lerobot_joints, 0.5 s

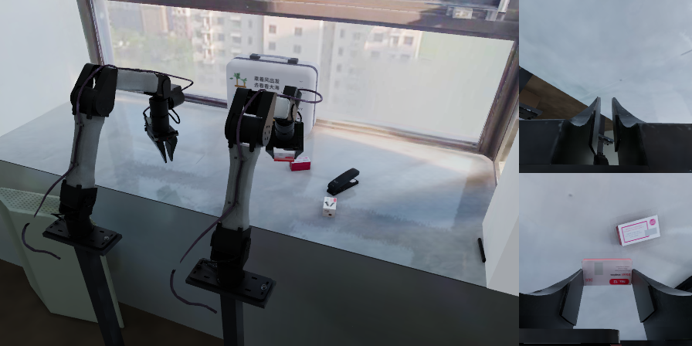R joints 2 116 90 -28 -9 -13, 497 -196 87, 58 17 -80, 30 -95 1, 67. L joints -6 116 94 -70 -1 -59, 352 164 75, -4 2 -100, 80 -60 -5, 16. Camera -645 -562 794, 78 31 -55, 37 -93 0
{"right_j1.pos": 1.9, "right_j2.pos": 115.9, "right_j3.pos": 89.8, "right_j4.pos": -27.8, "right_j5.pos": -8.9, "right_j6.pos": -12.9, "right_grip.pos": 77, "left_j1.pos": -6.0, "left_j2.pos": 116.3, "left_j3.pos": 94.0, "left_j4.pos": -70.3, "left_j5.pos": -0.5, "left_j6.pos": -59.3, "left_grip.pos": 18}

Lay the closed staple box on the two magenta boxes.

{"right_j1.pos": -2.7, "right_j2.pos": 123.6, "right_j3.pos": 103.2, "right_j4.pos": -35.9, "right_j5.pos": -19.7, "right_j6.pos": -25.9, "right_grip.pos": 74, "left_j1.pos": -6.0, "left_j2.pos": 116.3, "left_j3.pos": 94.0, "left_j4.pos": -70.3, "left_j5.pos": -0.5, "left_j6.pos": -59.3, "left_grip.pos": 18}
